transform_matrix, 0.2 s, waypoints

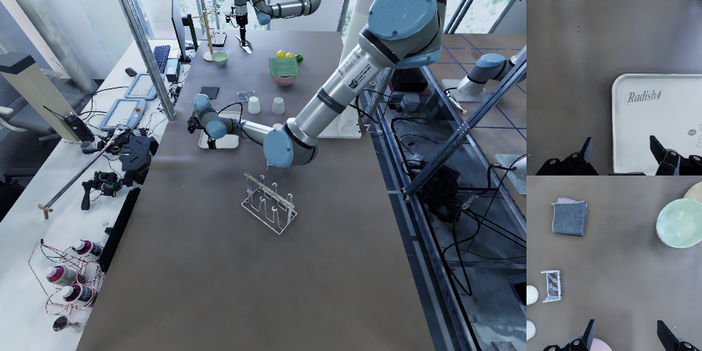R 570 -503 218, -3 12 -99, 6 -99 -13, 88. L 671 234 61, 0 -20 -98, 0 -98 20, 88. Camera 376 1125 1004, 3 -58 -81, -100 -4 -1
right matrix: 0.998 0.059 -0.028 0.570 0.062 -0.990 0.124 -0.503 -0.020 -0.125 -0.992 0.218; gripper: 0.088
left matrix: 1.000 -0.002 -0.002 0.671 -0.002 -0.980 -0.201 0.234 -0.001 0.201 -0.980 0.061; gripper: 0.088

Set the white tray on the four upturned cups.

right matrix: 0.988 0.092 -0.125 0.557 0.110 -0.984 0.143 -0.362 -0.109 -0.155 -0.982 0.207
left matrix: 1.000 -0.003 -0.002 0.671 -0.003 -0.980 -0.201 0.234 -0.001 0.201 -0.980 0.061
